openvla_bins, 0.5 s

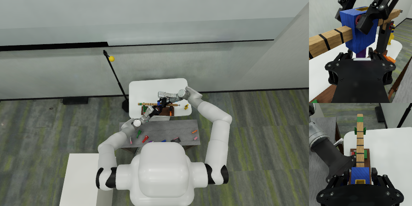R 39 6 1269, -69 24 68, 4 -93 37, 40. L 43 39 1335, 70 -51 49, 68 68 -27, 35. Camera 1368, -2 -38 -93

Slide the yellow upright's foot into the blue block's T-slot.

142 123 112 128 128 128 158 115 138 119 128 128 128 129
